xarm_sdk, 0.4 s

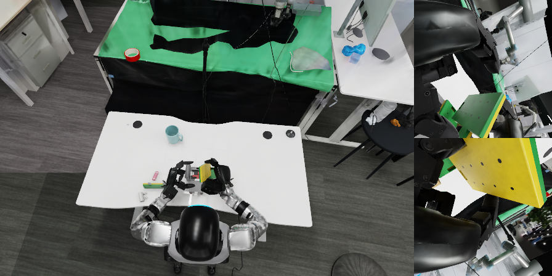R 332 -5 156, 31 75 -58, 83 8 55, 71, tips -13 42 133, -14 126 131, -48 45 63. L 293 55 204, 22 -97 -11, -81 -12 -57, 90, tips 0 -32 132, -3 -138 131, -40 -46 63. Camera -133 -16 1255, 51 1 -86, 5 -100 2
right.set_servo_cartesian([331.6, -5.3, 155.7, 136.9, -36.7, 125.0])
right.set_gripper_position(590)
right.move_thumb(-13.2, 42.2, 132.6)
right.move_index(-13.8, 125.9, 130.8)
right.move_middle(-47.7, 45.4, 62.5)
left.set_servo_cartesian([293.1, 55.3, 203.8, -101.1, -54.2, -158.0])
left.set_gripper_position(766)
left.move_thumb(0.0, -32.1, 131.7)
left.move_index(-3.2, -138.3, 131.4)
left.move_middle(-40.0, -46.1, 63.0)

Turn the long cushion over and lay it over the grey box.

right.set_servo_cartesian([331.5, -5.1, 155.6, 136.8, -36.8, 125.1])
right.set_gripper_position(229)
right.move_index(-13.9, 126.1, 130.8)
left.set_servo_cartesian([294.2, 40.5, 201.9, -100.8, -54.0, -158.6])
left.set_gripper_position(810)
left.move_thumb(0.1, -32.9, 131.9)
left.move_index(-3.1, -138.0, 131.4)
